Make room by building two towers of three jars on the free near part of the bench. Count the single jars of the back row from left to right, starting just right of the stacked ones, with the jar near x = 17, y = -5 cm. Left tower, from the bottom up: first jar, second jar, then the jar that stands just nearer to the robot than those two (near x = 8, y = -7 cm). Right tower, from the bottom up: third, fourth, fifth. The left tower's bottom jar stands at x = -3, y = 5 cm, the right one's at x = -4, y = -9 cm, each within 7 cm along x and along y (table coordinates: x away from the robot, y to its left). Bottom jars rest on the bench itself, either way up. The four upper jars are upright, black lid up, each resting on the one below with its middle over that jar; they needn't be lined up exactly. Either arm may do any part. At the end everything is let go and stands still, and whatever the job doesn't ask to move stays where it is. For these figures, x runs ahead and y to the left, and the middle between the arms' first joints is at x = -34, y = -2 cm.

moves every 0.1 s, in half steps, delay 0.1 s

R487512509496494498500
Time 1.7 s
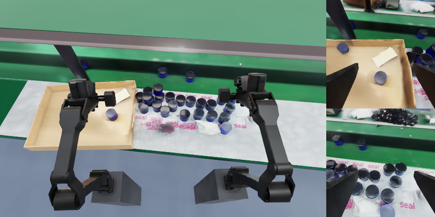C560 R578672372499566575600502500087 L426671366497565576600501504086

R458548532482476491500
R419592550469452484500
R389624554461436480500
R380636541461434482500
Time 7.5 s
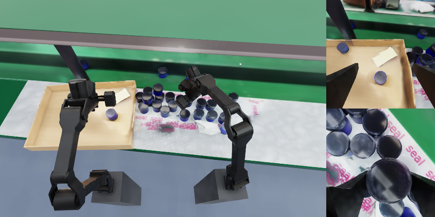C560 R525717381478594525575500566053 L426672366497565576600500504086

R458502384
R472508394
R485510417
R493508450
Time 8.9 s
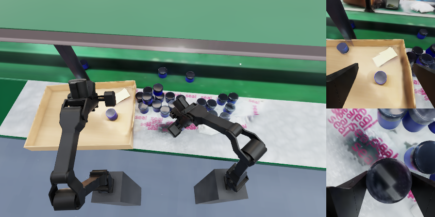C560 R517732352478594525574499567053 L426672366497565576600500504086

R500508496
hold
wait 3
R500510500
R500518502
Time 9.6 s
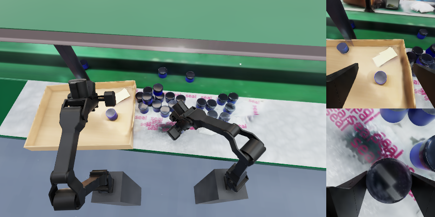C560 R517733352478594526574499567053 L426672366497565576600500504086

R500518500
R502514498
R500508498500498502519
R502504500500500502519
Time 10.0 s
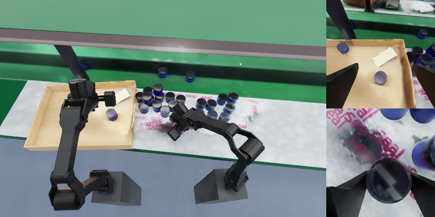C560 R517736352478594526574499567057 L426672366497565576600500504086

R500504500500500500514
hold
hold
hold
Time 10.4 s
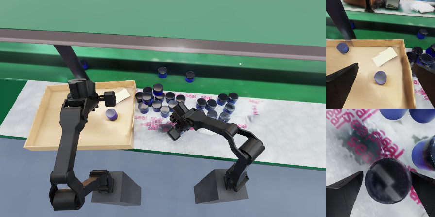C560 R517736352478594526574499567071 L426672366497565576600500504086

hold
R500460500
R500420500
R498436500
R502480498
hold
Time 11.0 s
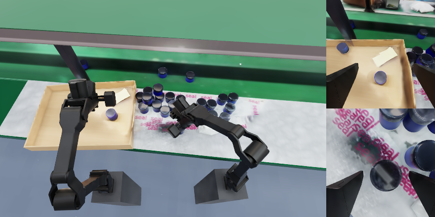C560 R517726352478594526574499567071 L426672366497565576600500504086

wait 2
R496498506
R489494525502500502500
R475488553504500504500
R468486578504500506500
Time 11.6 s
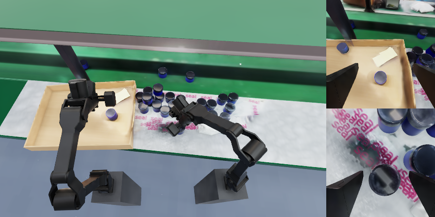C560 R514725358477593527575499567071 L426672366497565576600500504086

R463486598506500506500
R464490610508500506500
R468494616508500508500
R474498617508500508500
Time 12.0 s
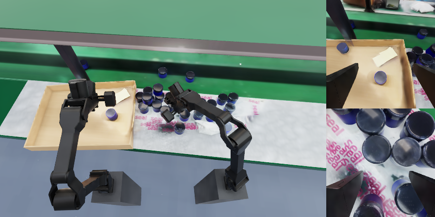C560 R507724379472591531575500566071 L426672366497565576600500504086

R480504611508500506500
R488510602508500506500
R493510586508500506500
R498510564506500504500
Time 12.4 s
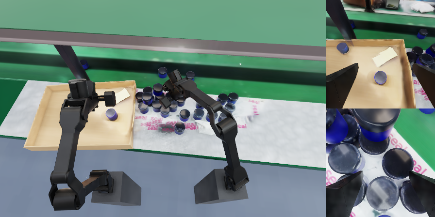C560 R504726399468588535575501566071 L426672366497565576600500504086

R500506538
R499504514
hold
hold
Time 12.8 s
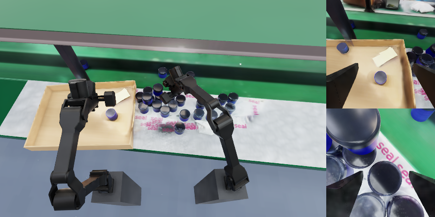C560 R504727404467587536575501566071 L426672366497565576600500504086

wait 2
R496504500498492498500
R494508502496484494500
R496516500496488496500
R500528498
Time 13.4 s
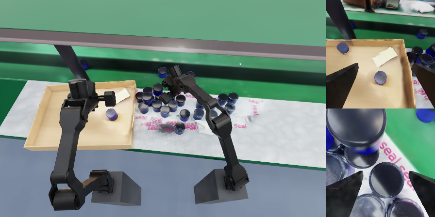C560 R503729403467589532569500572071 L426672366497565576600500504086

R502532500
R500522500
R502514500
R500508500
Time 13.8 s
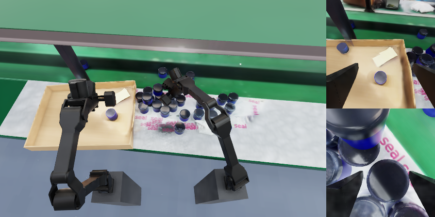C560 R503733403466589532570501572071 L426672366497565576600500504086

R500506500500500500473
R500504500500500500473
R502502500500500500486
R502500500500502500491
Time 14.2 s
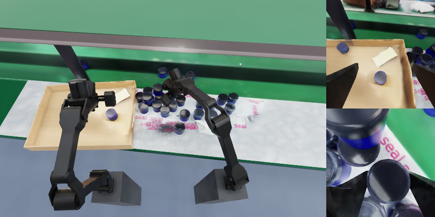C560 R503734403466589532570501572054 L426672366497565576600500504086

R500500500500502500491
R502502500500500500491
R500472500
R500446500
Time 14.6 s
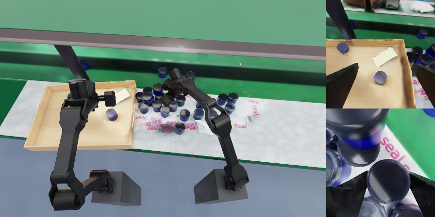C560 R503733403466589532570501572054 L426672366497565576600500504086

R498414502500518500490
R500400502502534500490
R500436500502526500490
R500478500502508500490
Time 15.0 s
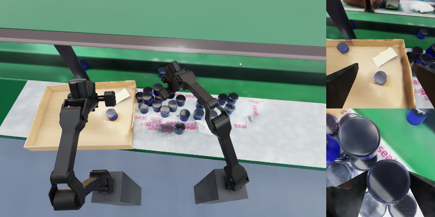C560 R503716404472589537580500560054 L426672366497565576600500504086

hold
hold
R498496500
hold
